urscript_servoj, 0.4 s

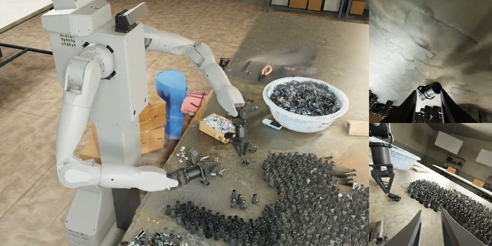R joints 3 -33 26 97 -6 23 9, 556 -103 140, 72 68 13, 59 -70 40, 26. L joints 58 44 -87 -82 -91 -44 5, 629 137 38, 21 -38 -90, 51 83 -23, 32. Camera 899 -1446 1310, -29 77 -56, 94 35 0
servoj([0.0493, -0.5790, 0.4531, 1.6861, -0.1037, 0.4018, 0.1564]) # right
rq_move(182) # right
servoj([1.0144, 0.7757, -1.5151, -1.4335, -1.5929, -0.7602, 0.0842]) # left
rq_move(165) # left

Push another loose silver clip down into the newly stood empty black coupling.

servoj([-0.0252, -0.6623, 0.5029, 1.6786, -0.0267, 0.5762, 0.3039]) # right
servoj([1.1792, 0.7757, -1.7251, -1.4304, -2.2063, -0.6132, -0.3902]) # left
rq_move(167) # left
